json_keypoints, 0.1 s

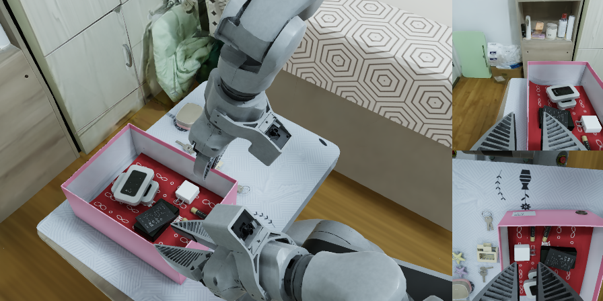R 488 102 179, 27 1 -96, -6 100 0, 23. L 445 244 178, 85 6 -52, 7 -100 1, 34. Camera 191 442 787, 37 -50 -78, -80 -60 0
{"right": {"points": [455.3, 99.8, 294.8, 488.9, 80.0, 179.2, 486.2, 123.0, 179.1]}, "left": {"points": [342.8, 237.1, 241.0, 446.6, 217.1, 178.1, 442.8, 271.0, 177.8]}}

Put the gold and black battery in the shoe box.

{"right": {"points": [453.9, 100.7, 297.0, 487.1, 80.3, 181.3, 484.1, 124.8, 181.2]}, "left": {"points": [343.1, 238.3, 240.8, 447.0, 217.8, 177.9, 442.9, 273.5, 177.8]}}
